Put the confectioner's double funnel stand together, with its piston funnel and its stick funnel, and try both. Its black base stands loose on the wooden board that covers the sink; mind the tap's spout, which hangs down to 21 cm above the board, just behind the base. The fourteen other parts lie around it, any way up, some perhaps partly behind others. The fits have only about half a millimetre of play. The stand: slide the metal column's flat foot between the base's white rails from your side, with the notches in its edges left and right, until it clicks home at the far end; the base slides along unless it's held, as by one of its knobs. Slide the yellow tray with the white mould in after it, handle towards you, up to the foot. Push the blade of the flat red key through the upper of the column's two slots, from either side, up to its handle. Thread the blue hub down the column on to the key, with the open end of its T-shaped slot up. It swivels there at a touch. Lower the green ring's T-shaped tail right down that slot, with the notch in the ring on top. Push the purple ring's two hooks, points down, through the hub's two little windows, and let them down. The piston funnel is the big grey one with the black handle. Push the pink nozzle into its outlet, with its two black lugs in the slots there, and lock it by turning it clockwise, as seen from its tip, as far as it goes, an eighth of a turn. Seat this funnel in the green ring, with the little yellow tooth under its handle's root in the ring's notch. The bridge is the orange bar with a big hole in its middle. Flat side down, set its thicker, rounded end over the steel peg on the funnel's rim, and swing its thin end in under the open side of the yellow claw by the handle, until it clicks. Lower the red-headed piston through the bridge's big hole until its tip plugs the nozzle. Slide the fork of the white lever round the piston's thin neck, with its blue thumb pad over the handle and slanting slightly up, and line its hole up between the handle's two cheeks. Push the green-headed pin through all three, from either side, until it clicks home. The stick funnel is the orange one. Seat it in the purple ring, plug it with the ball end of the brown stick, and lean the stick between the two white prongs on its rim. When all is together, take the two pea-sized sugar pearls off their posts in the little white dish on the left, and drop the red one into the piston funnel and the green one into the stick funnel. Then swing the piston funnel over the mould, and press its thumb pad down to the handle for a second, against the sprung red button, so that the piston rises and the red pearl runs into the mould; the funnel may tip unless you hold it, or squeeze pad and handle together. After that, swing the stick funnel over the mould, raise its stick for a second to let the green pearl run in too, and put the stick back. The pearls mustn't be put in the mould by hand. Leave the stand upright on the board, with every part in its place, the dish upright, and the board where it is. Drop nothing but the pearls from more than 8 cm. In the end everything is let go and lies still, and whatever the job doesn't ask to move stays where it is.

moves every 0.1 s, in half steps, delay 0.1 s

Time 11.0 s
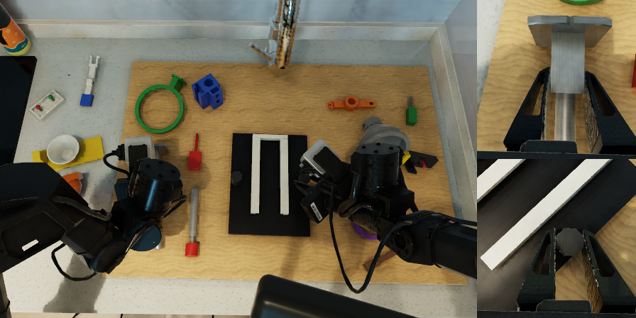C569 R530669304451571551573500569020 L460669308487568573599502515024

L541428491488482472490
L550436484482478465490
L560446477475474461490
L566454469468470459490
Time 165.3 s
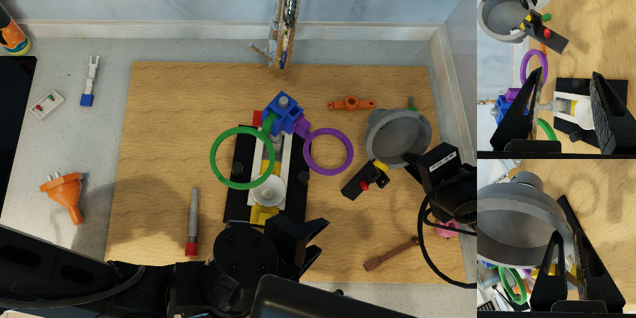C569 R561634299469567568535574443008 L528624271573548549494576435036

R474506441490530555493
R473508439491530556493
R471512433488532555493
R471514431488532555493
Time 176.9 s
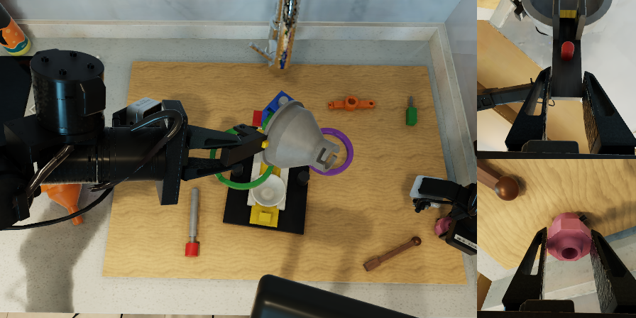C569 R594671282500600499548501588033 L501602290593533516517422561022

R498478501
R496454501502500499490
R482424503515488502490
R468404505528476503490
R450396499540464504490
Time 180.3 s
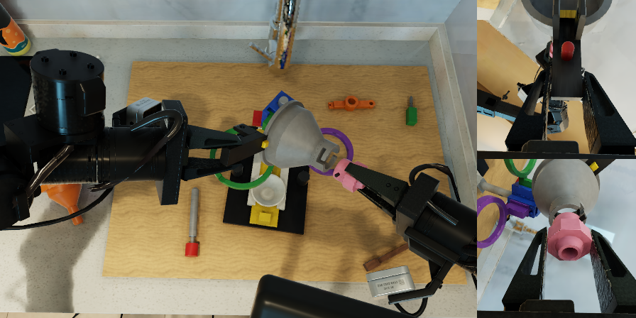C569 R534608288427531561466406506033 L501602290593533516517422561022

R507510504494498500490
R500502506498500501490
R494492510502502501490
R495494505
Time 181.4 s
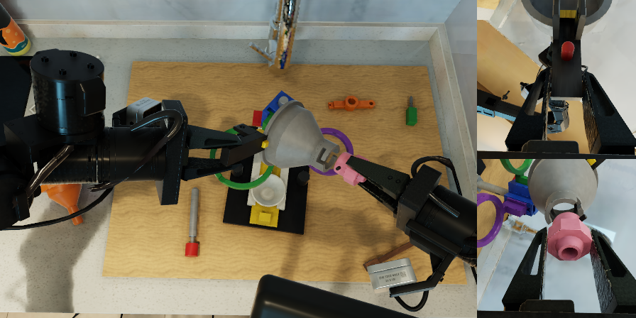C569 R534607289427530561467406507033 L501602290593533516517422561022

R494514491498496501490
R496510493
R498506501
R502498508502502499490
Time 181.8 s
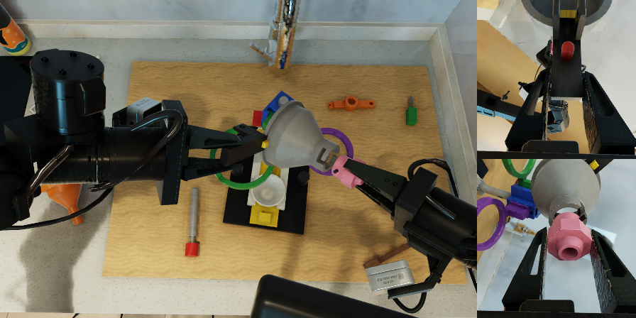C569 R534608289426531560467406507033 L501602290593533516517422561022

R502498508
R498500507
R492502508
R491504506
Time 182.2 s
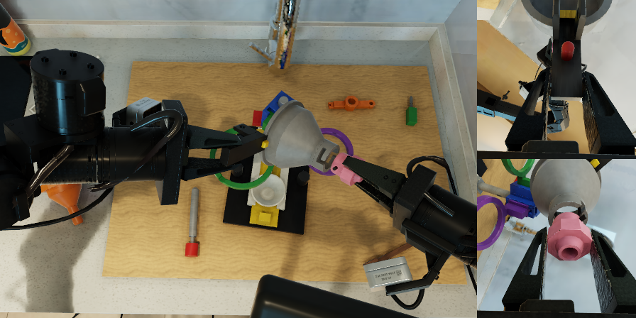C569 R533609290427530561467406507033 L501602290593533516517422561022

R491502506
R493502506
R489502507
R490504509
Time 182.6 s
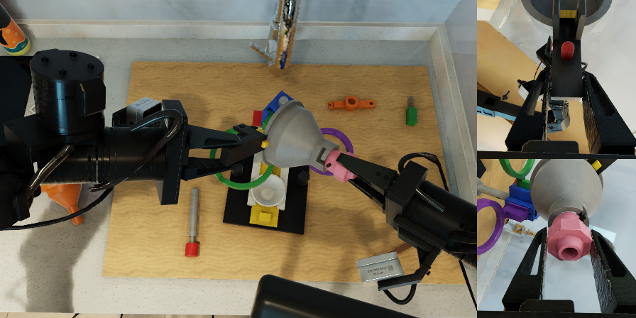C569 R532609291427530561467406507033 L501602290593533516517422561022

R489504507
R489504507
R490504509
R489504507
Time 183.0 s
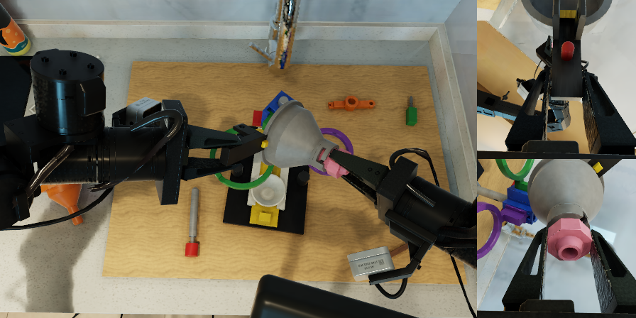C569 R530610293427530561467406507033 L501602290593533516517422561022

R493502504
R496500501
hold
hold
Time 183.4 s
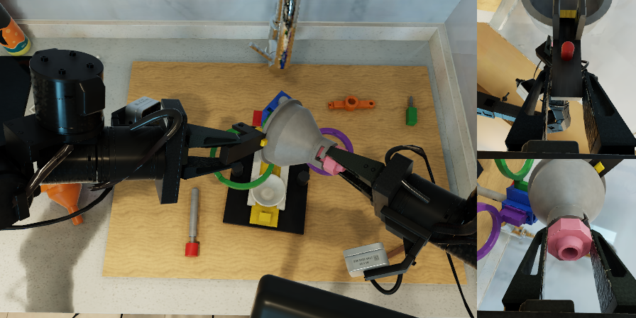C569 R529610293427531561467406507033 L501602290593533516517422561022

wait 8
R495502504
R494504510502496501490
R494504510
R495502505
hold
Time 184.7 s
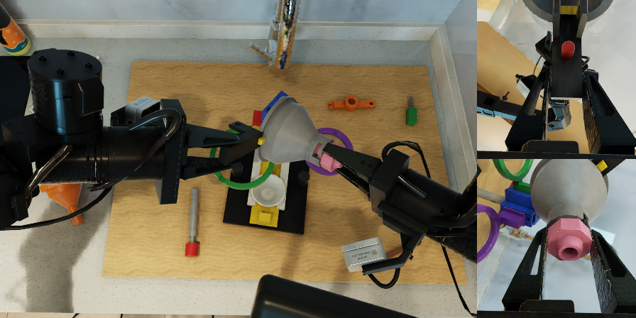C569 R529611295426530560467406506033 L501602290593533516517422560022

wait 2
R498500499488504508490
R498500499474508518490
R498500499466510522490
R498498501464512526490
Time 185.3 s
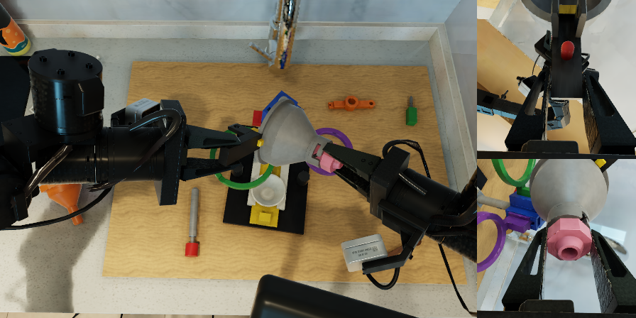C569 R529612295426532559478405524034 L501602289593533515517423562023

R498496501464512526490 L501500504
R499496498466512526490 L501502504
R499492498466512526490 L500502506
R497492497466510526490 L500502506
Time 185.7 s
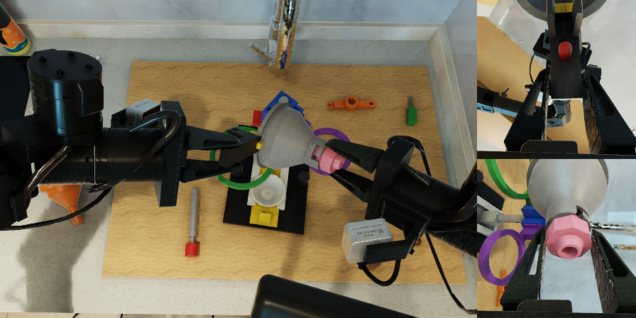C569 R529612295426534558497412548034 L501601289594532514517423561023

R497490497466510526490 L500502508
R495490495468508525486 L500506508
R495490495473506524487 L500506508
R493488496479504520488 L500508508
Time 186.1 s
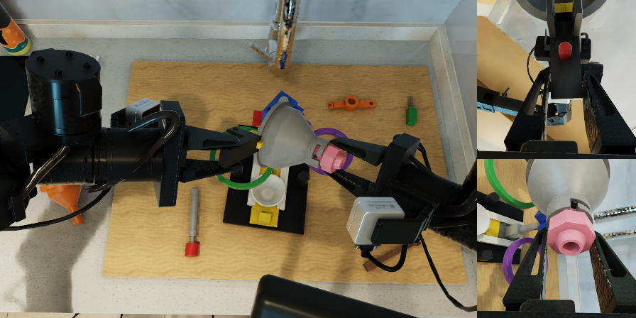C569 R530613295426536556512424564032 L501601289594532514517423561023

R492486494487500514490 L500508508
R492486494496498507490 L500508508
R492486494500498506490 L500508508
R492486494 L500510508
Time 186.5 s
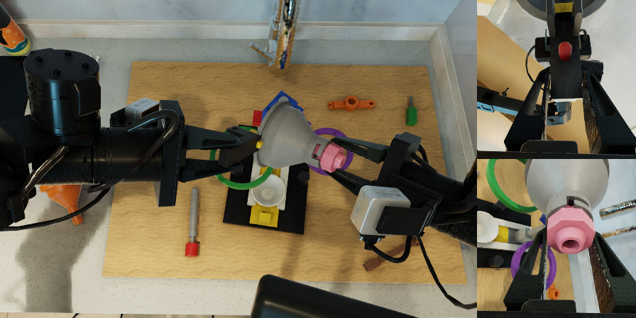C569 R530613296425536556516429568032 L501601289594532514517422561023

R492486494 L500510508
R492488494 L500510508
R492488492 L500510508
R492488492 L500510508
R495492495501498502490 L500510508
R498496499500500500490 L500510508
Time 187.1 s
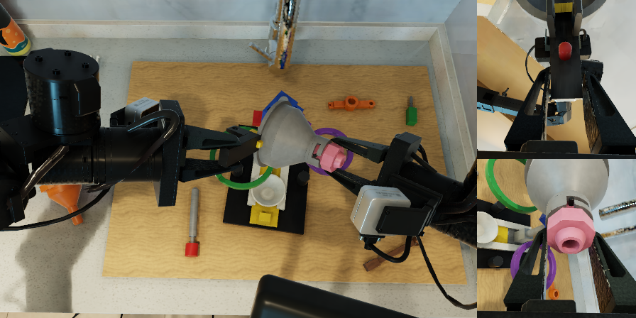C569 R530613296425536556517429568031 L501601289594532515517422561023

R501500502 L500510508
R501500502499500498490 L500510508
R500498500500500500518 L500508508
R499494498500500500518 L500506506
R499494498502500499512 L499504504
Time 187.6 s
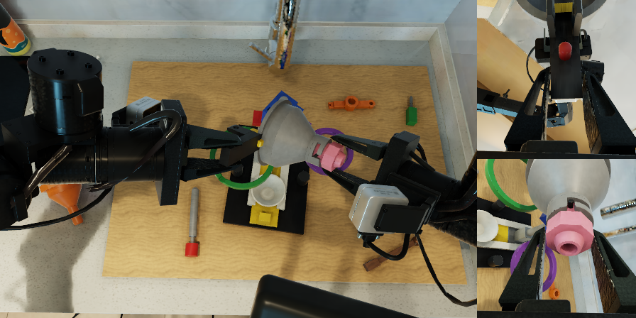C569 R529613296425536555516429568047 L502602290593533515517422560023

R504496501
R506500500 L496494501
R506500498 L496494501
R504500501 L496496501
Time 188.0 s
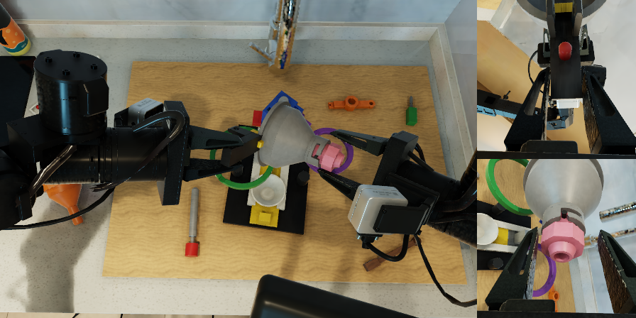C569 R529613296425536555516429568048 L502602290593533515518422561023

hold
hold
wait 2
R499500498501498504500
R499500496500496508500
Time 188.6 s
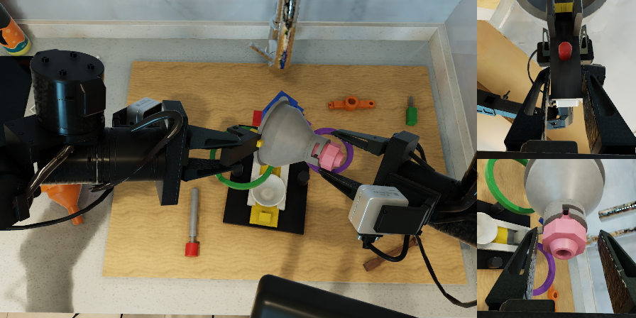C569 R529613296424535555516428568048 L501602290593533515517422560023

R501502496501494510500
R501502498503494510500
R502502499504494507500
R502504499502494508500
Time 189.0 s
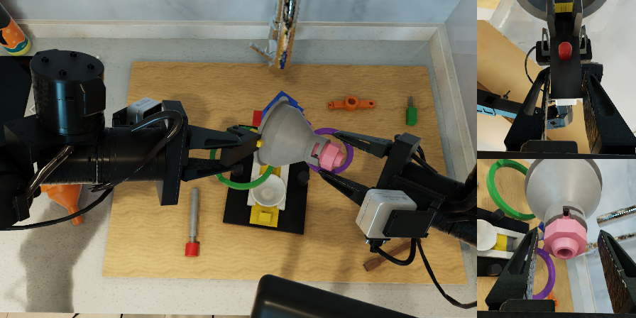C569 R529612295420529553518428567048 L501602290593533515517422560023

R502504499502494508500
R501506498502494508500
R499506498502494508500
R502504499502496508500
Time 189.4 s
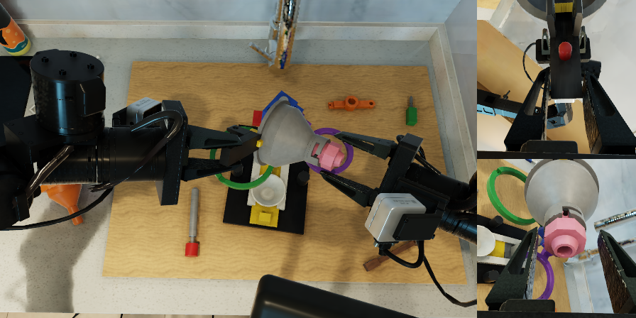C569 R529612295417524550519427565048 L501602290593533515517422560023

R502504499502494508500
R499504498502494508500
R500506500500498506471
R500506500499498502471
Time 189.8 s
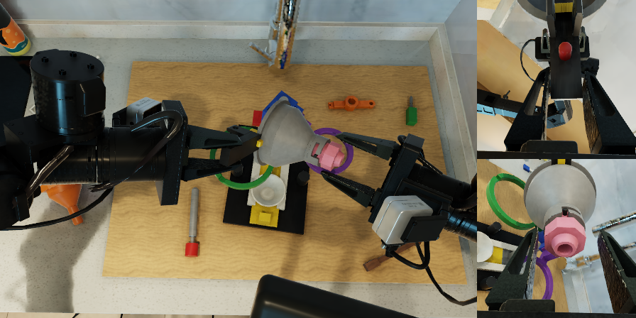C569 R530612294414519548521427565034 L501602290593533515517422560023

R500504500500498500484
R500502500500500500487
R500504500498500501487
R500502500498500501487
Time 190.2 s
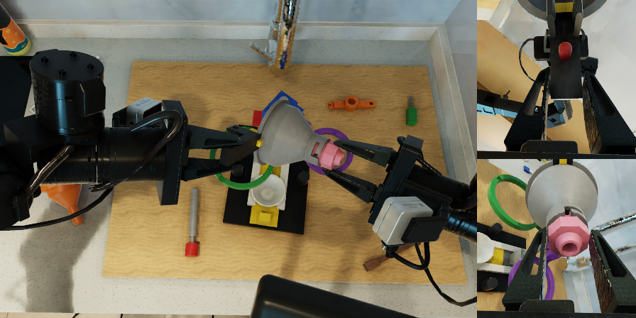C569 R530612294414519548521427565033 L501602290593533515517422560023

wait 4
R498498501501500498490
R498496499501502498490
R498496499501504496490
R498494499
R498494499501504496490
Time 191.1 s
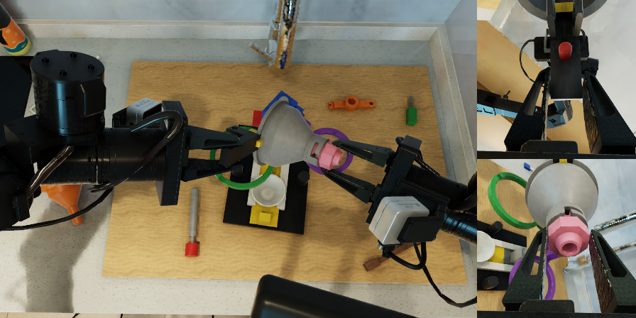C569 R529612294415521549520427565033 L501602290593533515518422561023

R498494499
R498494501501504498490
R498494501501504498490
R498498499499502496490
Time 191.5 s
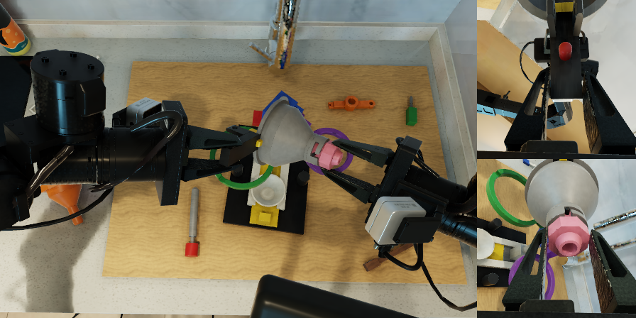C569 R529612295418523552520426565033 L501602290593533516517422560023

R496500499
R492500502
R491502505
R492500502
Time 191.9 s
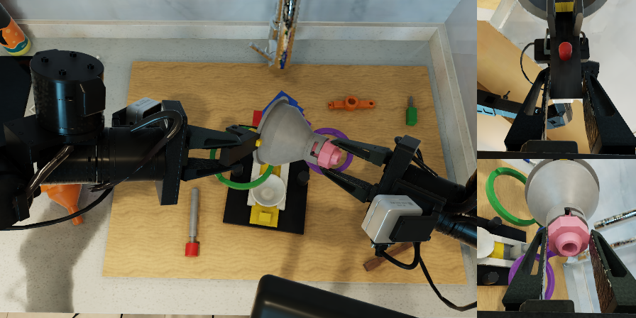C569 R529612295418524552520427565033 L501602290593533516517422560023

R494500500
R496498499
R495498497
R496498499
R495498497
R495498497
R495498497
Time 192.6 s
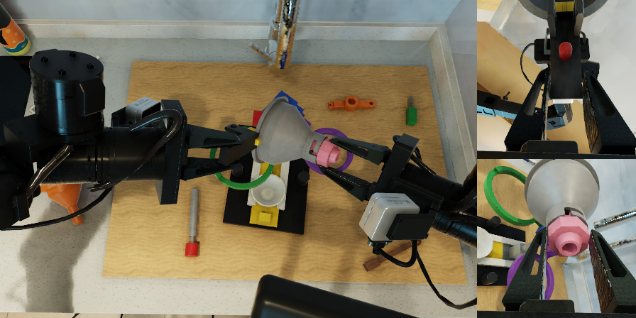C569 R529613295418524552520426565033 L501602290593533516517422561023

R496498499
R500500500
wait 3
R500500500501498502490
R502500501501496504490
R502502501494498508490
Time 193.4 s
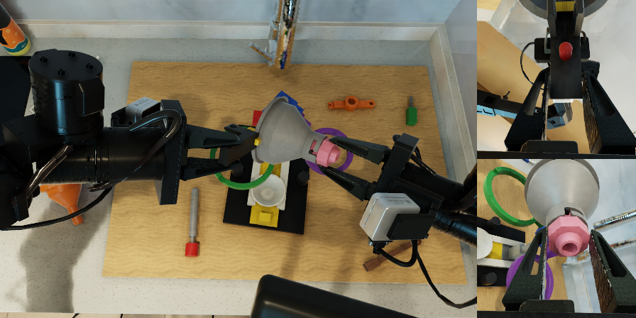C569 R529612295417523551520426565033 L501602290593533516517422560023

R502502501488502509490
R501500502480506512490
R500496500475508513490
R499496498473508516490
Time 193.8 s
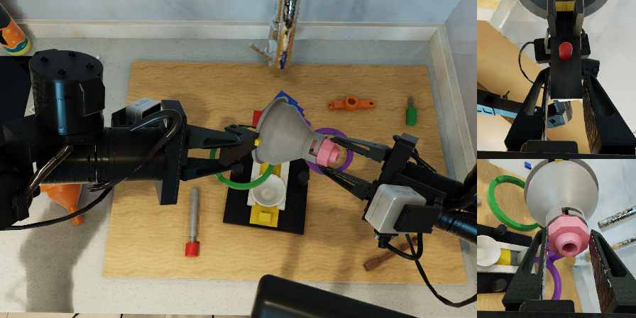C569 R529613296417523551528438573033 L501602290593533516517422561023

R499494498475508515490
R500496500475508515490
R499496498473508516490
R499496498475506515490
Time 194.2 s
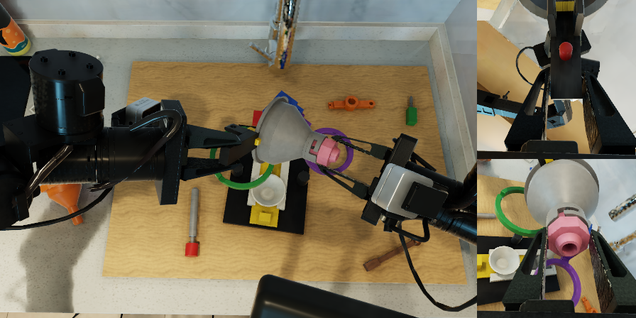C569 R529613295418524552540459582033 L501602290593533516517422561023

R499494498475506515490
R499494498473508516490
R499496498473508516490
R499494498475506515490
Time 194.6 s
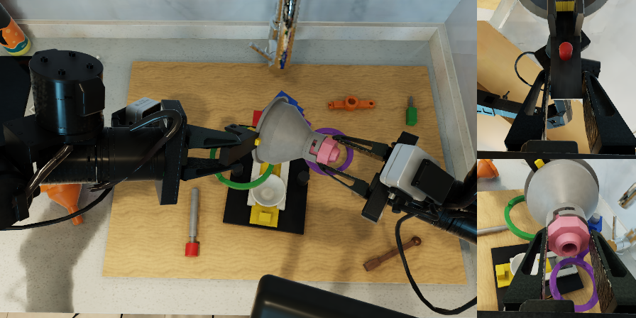C569 R529613295418525552548481586033 L501602290593533516517422561023

R499494498475506515490
R500496500477506515490
R500496500478506512490
R500496500489504507490
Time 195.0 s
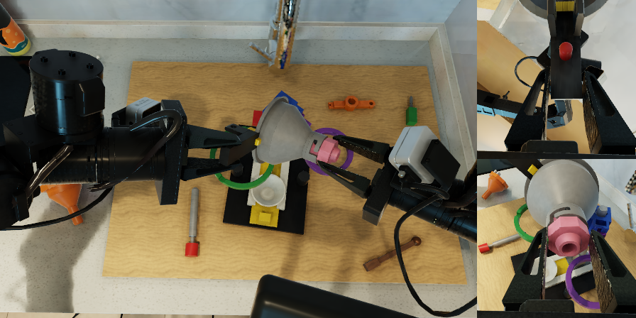C569 R529613295418526551552496585033 L501602290593533516517423561023

R500500500500500500490
R500500500500500500490
hold
hold
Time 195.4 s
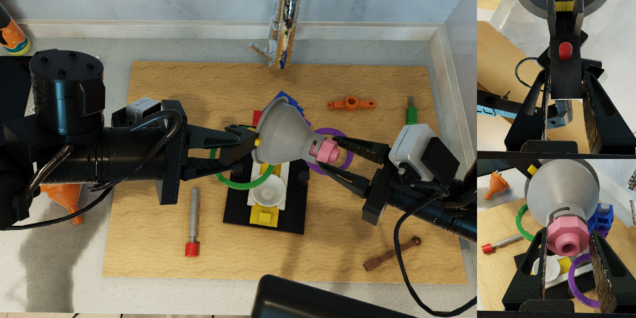C569 R529613295418526551552497585033 L501602290593533516517422560023

R500498500498500501518
R500498500498500501518
R501498502500500500513
R505498503
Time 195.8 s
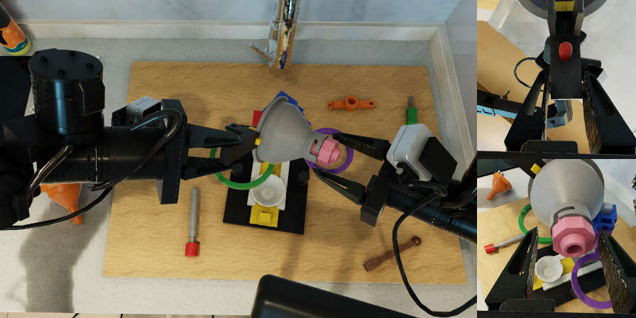C569 R528613295418527550552498586050 L501602290593532516517422560023

R505498503
hold
hold
hold
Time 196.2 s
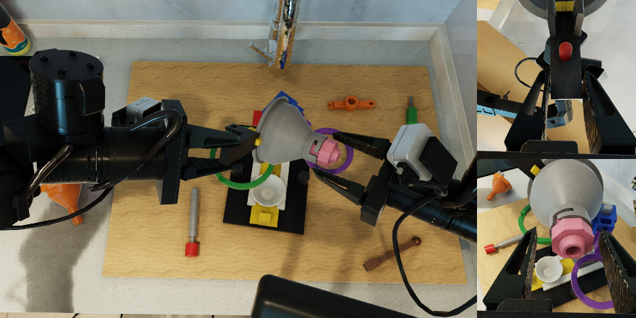C569 R528613295418527550552498586050 L501602290593533516517422560023

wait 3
R516496491 L497500497515506510490
R530492481 L493500496528512519490
R541490474 L488494495540518526490
R540492472 L486494494548520532490
R524498483 L485496492549520534490
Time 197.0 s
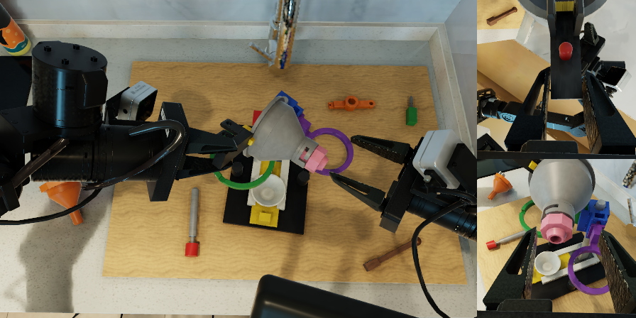C569 R535610292418526551552498586050 L498603289587547517540415533023

R508502492 L485496492551520534490
R501506496 L483496492551522534490
R499506496 L485494490550522532490
R499506498 L485496490550522532490
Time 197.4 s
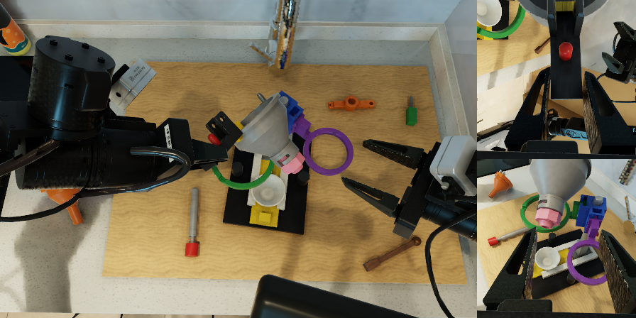C569 R536610291418526551552498585050 L494604288574562526566426489023

R499506496 L484500488549522534490
R499504498 L482502488549522534490
L485500490550522532490
L485504490550522532490
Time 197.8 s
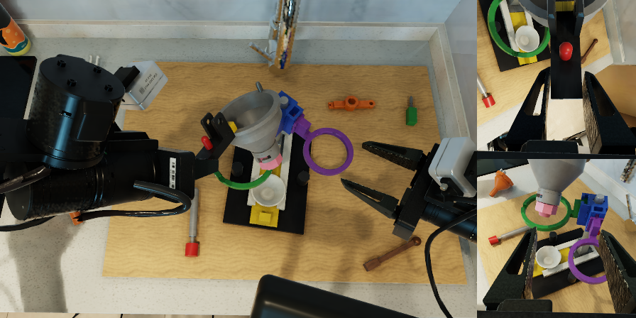C569 R536610291418526551552498585050 L491605287561568540578457455023

L484508488550522532490
L484516488551522534490
L484520486550522532490
L487540489535514524490
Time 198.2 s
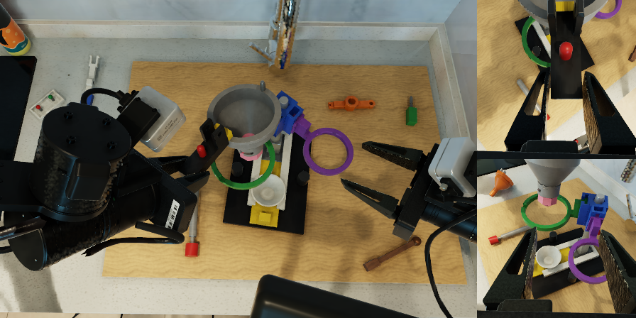C569 R536610291418526551552498585050 L488608286553565555576493435023

L488558493523508516490
L491572496511504509490
L495578497
L496568499
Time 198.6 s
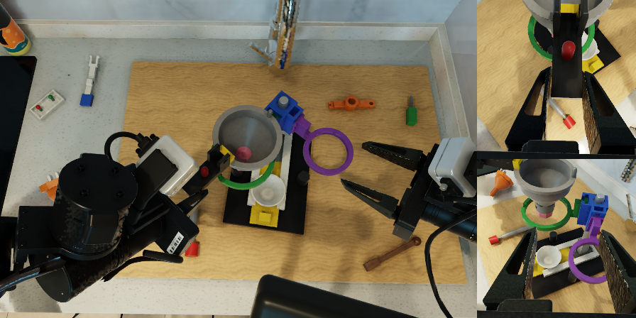C569 R536610291418526551552498585050 L487621285552562559573504432022

L498560499
L498540499
L498526499
L499516502
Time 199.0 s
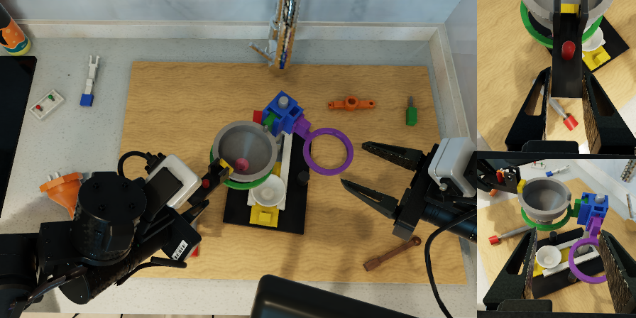C569 R536610291418526551552498585050 L487628284551563559573504432022

L501516502
L500510500
L499506498
hold
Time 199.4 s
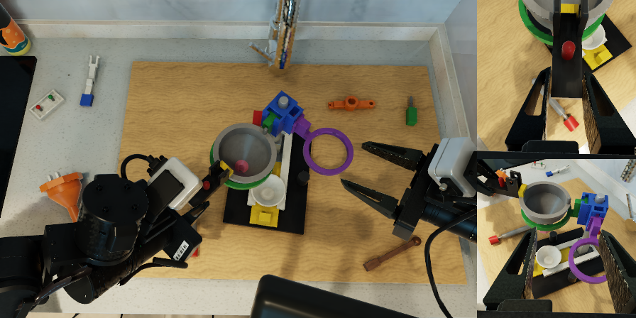C569 R536610291418526551552498585050 L487630285551563559573504432022

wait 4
L502502499499496496490
L501502498500494494490
L499504498501496496490
L501504498501496496490
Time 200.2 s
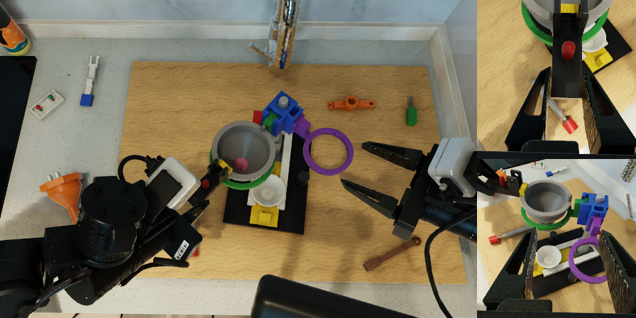C569 R536610291418526551552498585050 L487630285551561560575503434022

L501504498500496494490
L501504498
L500506500501500498490
L498504501501500498490
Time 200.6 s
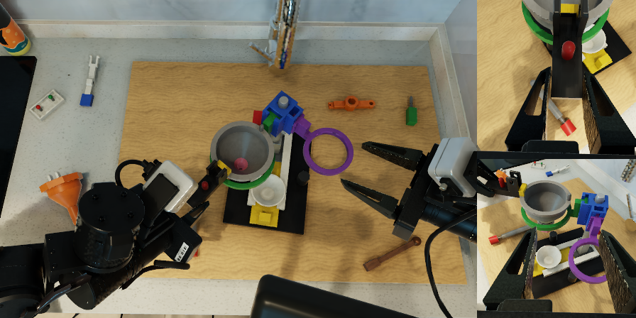C569 R536610291418526551552498585050 L487631284552560561576501435022

L498504501501498496490
hold
hold
hold
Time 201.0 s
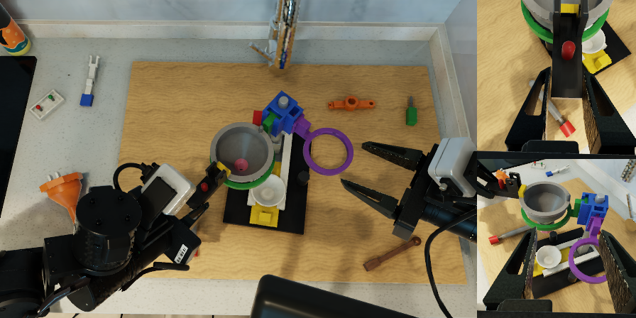C569 R536610291418526551552498585050 L487631284552558562576501435022

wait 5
L501500498
L503498495499498498490
L501500498
L501502502501502502490
L501510502
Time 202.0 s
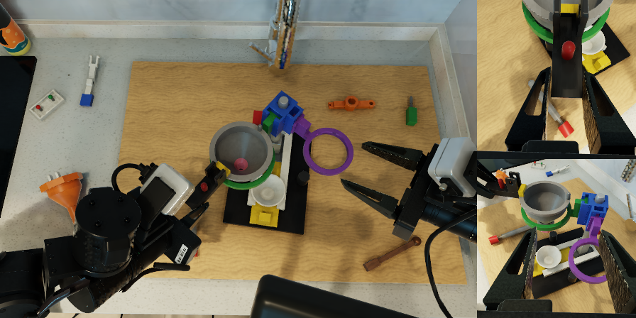C569 R536610291418526551552498585050 L487631284552558562577500436022

L501514502
L500512500
L499514498
L501514498
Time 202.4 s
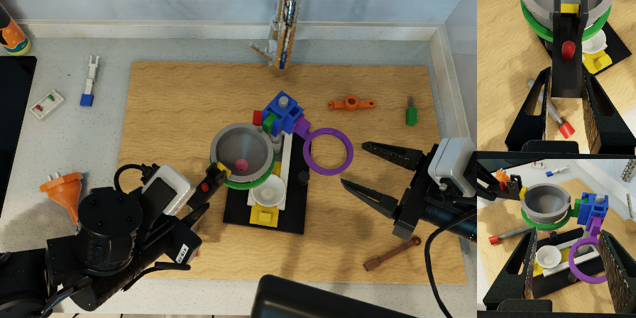C569 R536610291418526551552498585050 L487633284552558562577500436022

L500516500
L500518500
L500518500
L499518498
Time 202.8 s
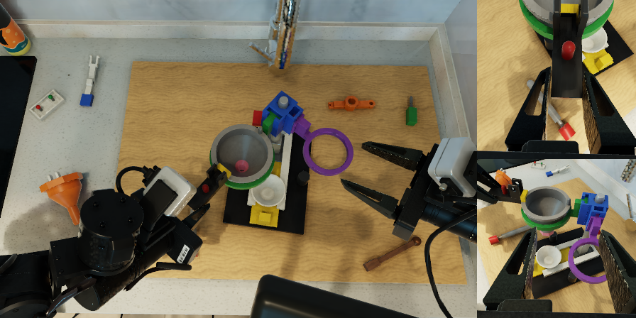C569 R536610291418526551552498585050 L487635285552558563577500436022

L499520498
L499518498
L499514498
L499508498
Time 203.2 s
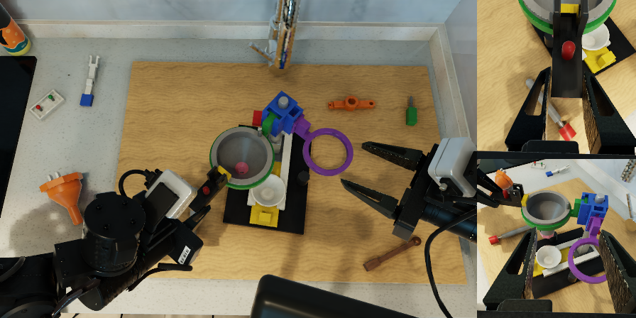C569 R536610291418526551552498585050 L487637285553557563577500436022

L499506498
L499504498
L499504498
L499506498
L499504498
L499504498
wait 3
L500502500500500500518
L500502500500500500518
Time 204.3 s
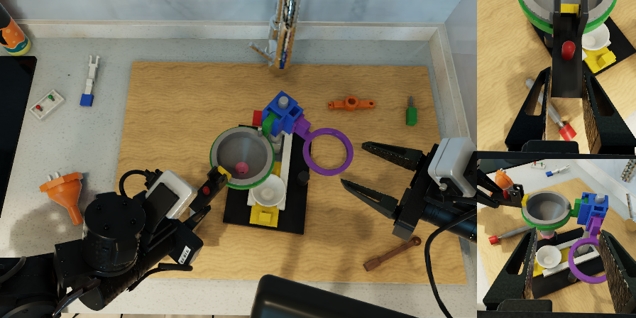C569 R536610291418526551552498585050 L487637285553558563577500436026

L500502500500500500513
hold
hold
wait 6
R527516509498510499500 L491488488
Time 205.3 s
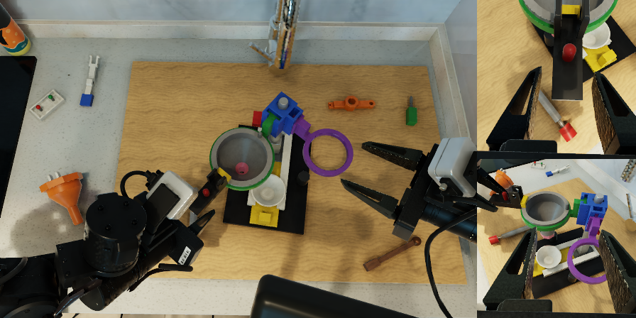C569 R537611291418526551553498585050 L487638284552558563577501436039

R557532518496522499500 L481476476
R579560530491534496500 L470456467501504496500
R589576538488540495500 L464440466504508493500
R583586546488544495494 L473444501507518488506
